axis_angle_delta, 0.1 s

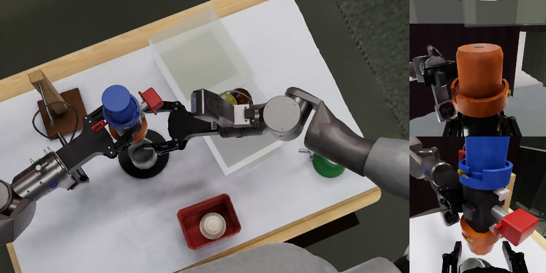R 409 -8 172, 37 89 -26, 92 -38 0, 63. L 426 27 229, 25 -97 -1, 97 25 -1, 48. Camera 97 9 1214, 24 -10 -97, -39 -92 0

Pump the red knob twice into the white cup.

right position: 0.0 -2.6 0.0; rotation: -0.01 0.00 1.00 3.0; gripper: 4.1
left position: 0.0 0.0 0.0; gripper: 3.4
